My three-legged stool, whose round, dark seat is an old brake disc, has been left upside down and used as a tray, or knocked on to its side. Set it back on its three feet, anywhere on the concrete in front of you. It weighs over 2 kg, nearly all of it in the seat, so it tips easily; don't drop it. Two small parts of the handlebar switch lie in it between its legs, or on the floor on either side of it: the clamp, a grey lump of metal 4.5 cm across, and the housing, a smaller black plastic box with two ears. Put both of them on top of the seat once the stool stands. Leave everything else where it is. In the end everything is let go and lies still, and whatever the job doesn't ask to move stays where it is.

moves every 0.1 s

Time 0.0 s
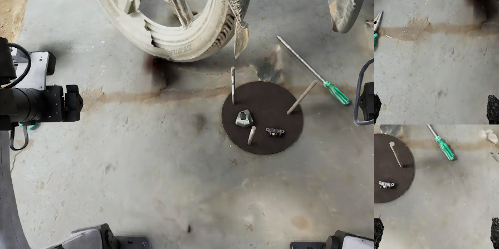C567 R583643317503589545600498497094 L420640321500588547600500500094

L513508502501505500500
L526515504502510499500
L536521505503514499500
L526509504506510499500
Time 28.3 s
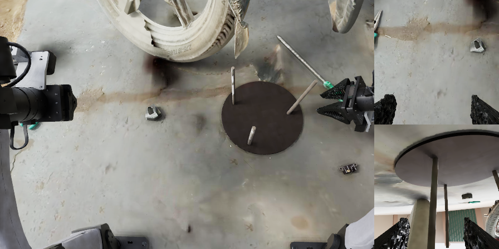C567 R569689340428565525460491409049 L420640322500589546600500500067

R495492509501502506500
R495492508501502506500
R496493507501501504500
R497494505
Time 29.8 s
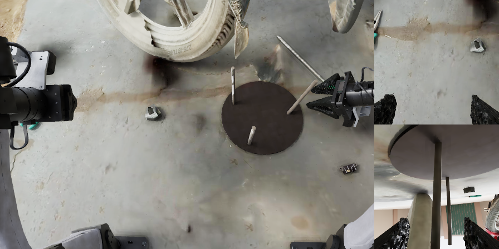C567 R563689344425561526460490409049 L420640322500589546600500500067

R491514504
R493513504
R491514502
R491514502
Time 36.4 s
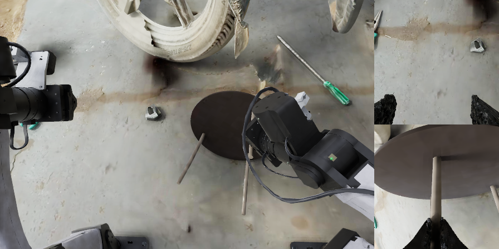C567 R520663313470580553563558449009 L420640322500589546600500500067

R509496494513494491492
R509497494513494491492
R509497494513495491492
R510498494512495492492
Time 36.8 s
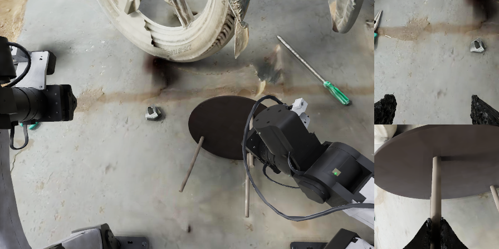C567 R519663310468577556567560456009 L420640322500589546600500500067

R511498495512496492492
R511498497511497492492
R511498499509499492492
R511498502508500493492
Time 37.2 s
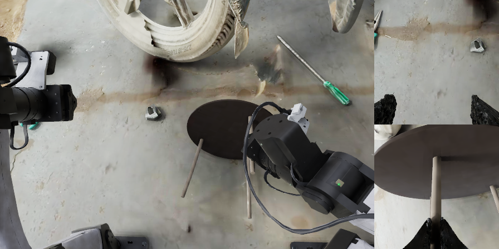C567 R518663308467575558570561461009 L420640322500589546600500500067

R512498503507501493492
R513498503507501494492
R513498503507501494492
R512498504506501494492
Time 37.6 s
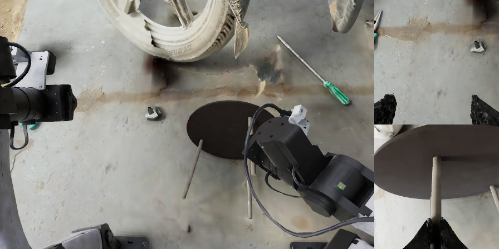C567 R518663307466574559570561464009 L420640322500589546600500500067

R512498505505502494492
R511498506505503494492
R511498505504504495492
R511498506504505496492
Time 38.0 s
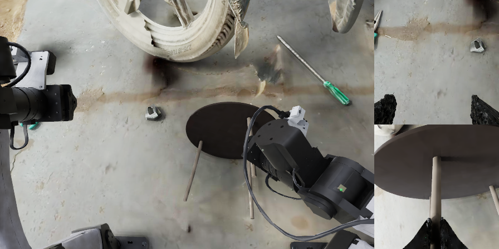C567 R518663307466573559572560466009 L420640322500589546600500500067

R511498506503505496492
R511498506503505496492
R510498506503505497492
R509498506503504497492
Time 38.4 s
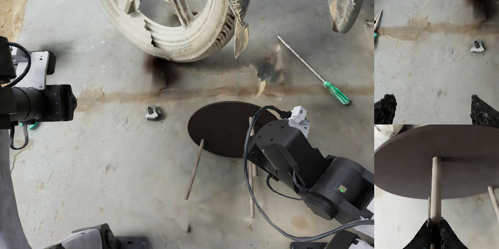C567 R520663307468573560573559466009 L420640322500589546600500500067

R506498505502504498492
R503498504
R501498502
R499497501
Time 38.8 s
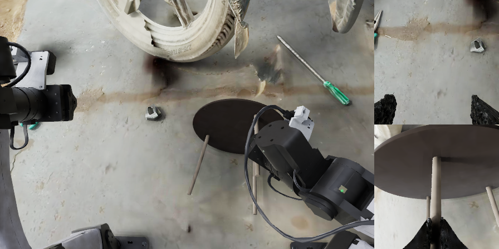C567 R522663308472573563574557466009 L420640322500589546600500500067

R497497501
R497497501499500503492
R497497501
R497497501
R497497500
R496497500
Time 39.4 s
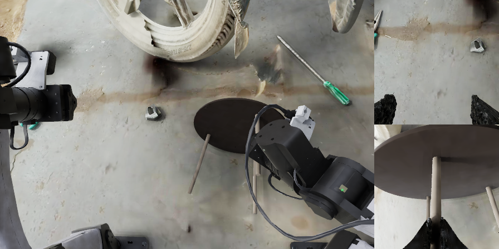C567 R522663308473573563574557465009 L420640322500589546600500500067

R495497500
R495497499
R495497499
R496498499
R496498499
R490498494503497498492
R484499489506494495492
R479500485509493490492
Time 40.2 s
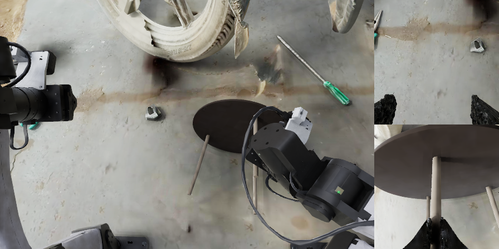C567 R521663308474573564576556466009 L420640322500589546600500500067

R477500482511491489492
R477502481512492488492
R478503480512492489492
R479505479513492489492
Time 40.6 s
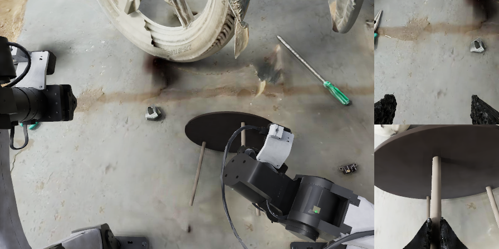C567 R514664301480568571587545482009 L420640322500589546600500500067

R481506479513493490492
R486505485510495494492
R489505487509497496492
R490505487508497498492
